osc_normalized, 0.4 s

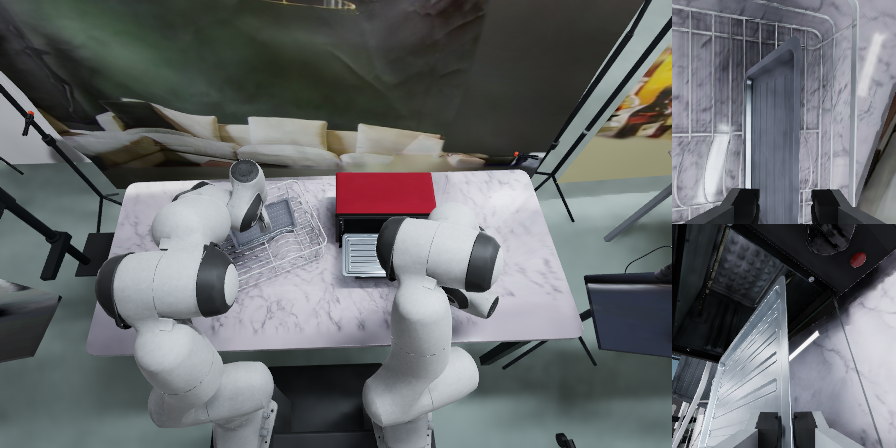R 375 -292 88, 61 64 -46, -4 -56 -83, 8. L 559 190 204, 24 9 -97, 89 37 26, 28. Camera -113 -40 1241, 50 -2 -87, -4 -100 0

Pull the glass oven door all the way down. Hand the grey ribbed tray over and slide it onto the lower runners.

[0.005, 0.001, 0.002, 0.000, 0.000, 0.000, 1.00, -0.002, 0.007, -0.026, 0.009, -0.015, -0.011, 0.22]
